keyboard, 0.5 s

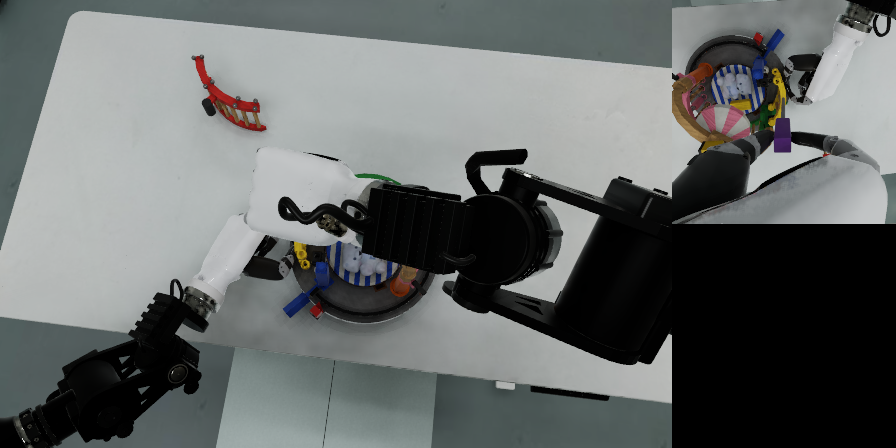R -53 525 163, -8 99 6, -98 -10 19, 12, tips -25 138 199, -32 170 214, -39 127 163, -60 130 156, -82 134 150. L -68 751 198, 89 44 10, 0 -22 98, 0, tips 29 123 188, 30 160 196, 37 127 148, 58 132 142, 80 136 135. Camera 773, -1 96 29, 100 1 0

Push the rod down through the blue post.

R> x12 L> d7 s5
